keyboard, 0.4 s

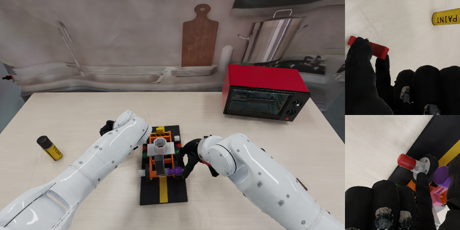R 32 606 301, -47 75 -46, 9 -47 -88, 35, tips -11 -131 195, -3 -180 191, -4 -127 90, 6 -125 86, 10 -127 69. L -255 641 409, -27 83 -48, -62 23 75, 14, tips -18 147 187, -15 162 177, -11 134 94, -1 132 79, 10 126 67. Camera 699, -1 73 68, 100 2 0

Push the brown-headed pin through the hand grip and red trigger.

R> z3 L> d1 r5 w3 z4
